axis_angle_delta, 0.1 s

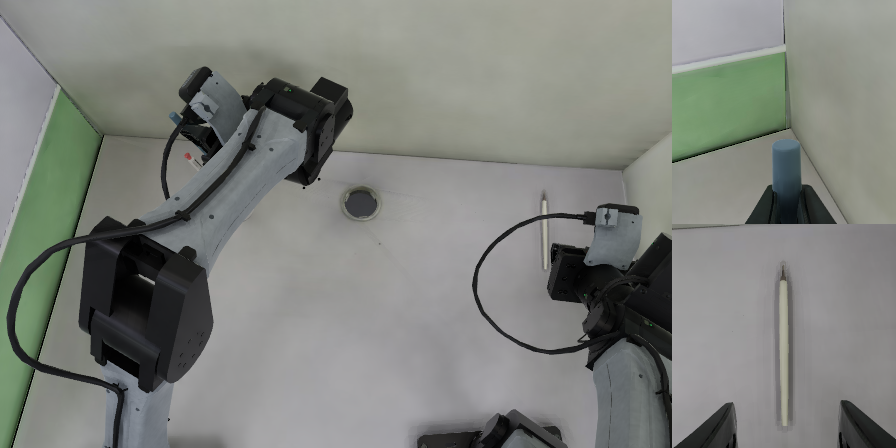R 262 -371 96, 69 -13 -71, -18 -98 0, 44. L 433 151 204, 47 84 -28, 87 -49 0, 10. Camera 63 -19 765, 37 -2 -93, -7 -100 0

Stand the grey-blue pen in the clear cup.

right position: 0.0 0.0 0.0; rotation: -0.73 0.59 -0.33 0.1; gripper: 4.5
left position: -0.3 -0.4 -1.9; rotation: 0.86 -0.26 -0.44 1.4; gripper: 0.0
